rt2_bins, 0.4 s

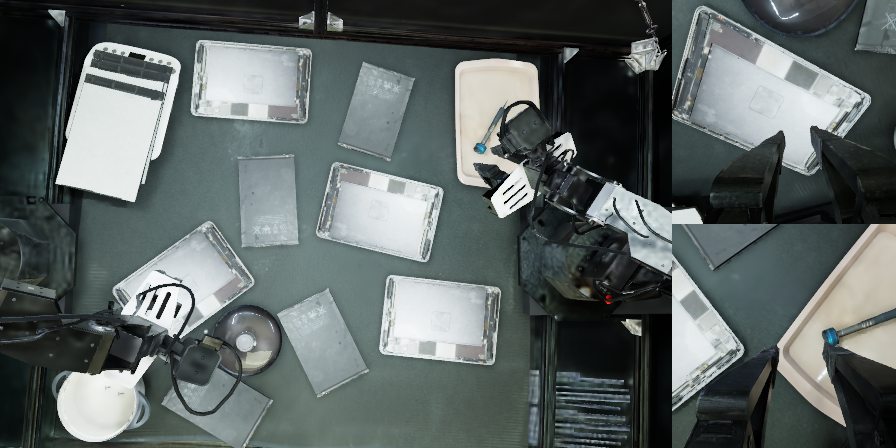R 163 -297 93, 44 37 -82, 64 -77 0, 31. L -82 202 94, 0 -7 -100, -91 41 -3, 18. Camera 6 -12 840, 7 -6 -100, 0 -100 6

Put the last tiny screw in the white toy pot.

0 128 128 128 128 128 128 128 158 103 126 120 128 146 178
